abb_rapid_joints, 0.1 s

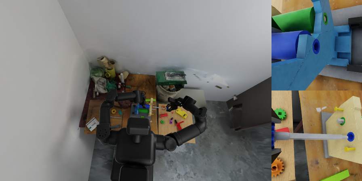R joints 75 -119 -36 -83 -50 -7 57, 397 -330 138, -16 51 -84, 98 -1 -19, 45. L joints -82 14 -95 -86 -126 -57 36, 404 -73 148, -16 -38 -91, 99 -2 -17, 44. Camera -85 14 1424, 47 2 -88, 9 -100 2
T_ROB_R: MoveAbsJ [74.8,-119.0,-36.2,-82.8,-50.2,-7.1,56.6], vmax, fine, tool0;
T_ROB_R: g_MoveTo 44.6;
T_ROB_L: MoveAbsJ [-82.3,13.9,-95.2,-86.2,-125.7,-57.4,36.3], vmax, fine, tool0;
T_ROB_L: g_MoveTo 43.8;

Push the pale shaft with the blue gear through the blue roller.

T_ROB_R: MoveAbsJ [74.4,-119.8,-36.4,-85.0,-50.7,-5.2,55.3], vmax, fine, tool0;
T_ROB_R: g_MoveTo 27.8;
T_ROB_L: MoveAbsJ [-82.3,13.9,-95.2,-86.1,-125.7,-57.4,36.3], vmax, fine, tool0;
T_ROB_L: g_MoveTo 27.3;
